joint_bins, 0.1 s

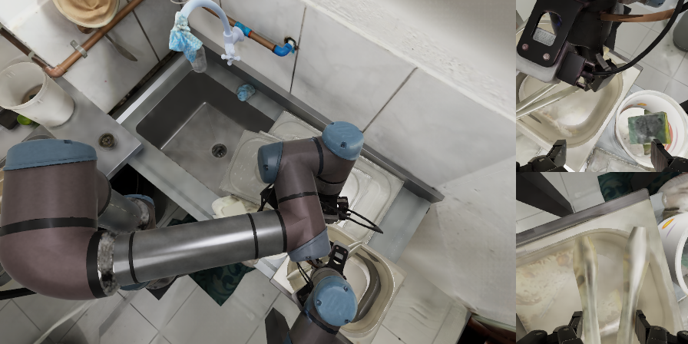R joints 95 -114 136 -123 -93 26, 325 -141 167, 19 -4 -98, 35 94 3, 58. L joints 49 -82 93 -94 -112 -72, 409 -26 263, -31 -20 -93, -54 84 0, 88. Camera 251 37 998, 23 18 -96, 61 -79 0

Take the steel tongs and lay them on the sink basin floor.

128 127 127 129 132 113 51 128 128 128 128 128 128 255
